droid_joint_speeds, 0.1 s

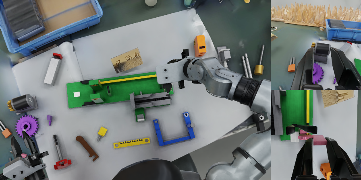R joints -100 -81 94 -19 45 31 30, 310 -154 101, 36 29 -89, 93 -15 33, 19. L joints 13 96 -48 -17 -64 -73 38, 242 309 131, 98 16 -7, 17 -98 6, 26. Camera 155 4 824, 17 -5 -98, -30 -95 0

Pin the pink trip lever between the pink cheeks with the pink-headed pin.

[0.00, 0.00, 0.00, 0.00, 0.00, 0.00, 0.00, 1.00, -0.03, -0.04, 0.01, -0.21, -0.12, 0.15, 0.30, 0.68]
